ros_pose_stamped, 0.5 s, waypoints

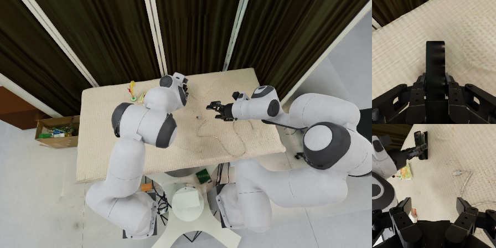R 415 -175 205, 36 60 -71, -36 -61 -70, 73. L 658 -23 31, 36 -23 -91, -52 -85 1, 26. Camera -22 -8 1104, 39 -2 -92, -9 -100 -1
right_pose: {position: {x: 0.4146, y: -0.1755, z: 0.2052}, orientation: {x: -0.892, y: 0.244, z: -0.102, w: 0.367}}
right_gripper: {position: 0.0731}
left_pose: {position: {x: 0.6575, y: -0.0233, z: 0.0312}, orientation: {x: 0.940, y: -0.264, z: 0.207, w: 0.062}}
left_gripper: {position: 0.0260}

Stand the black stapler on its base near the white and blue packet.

right_pose: {position: {x: 0.4149, y: -0.1754, z: 0.2060}, orientation: {x: -0.890, y: 0.248, z: -0.102, w: 0.369}}
right_gripper: {position: 0.0729}
left_pose: {position: {x: 0.6592, y: -0.0235, z: 0.0299}, orientation: {x: 0.940, y: -0.264, z: 0.207, w: 0.062}}
left_gripper: {position: 0.0598}
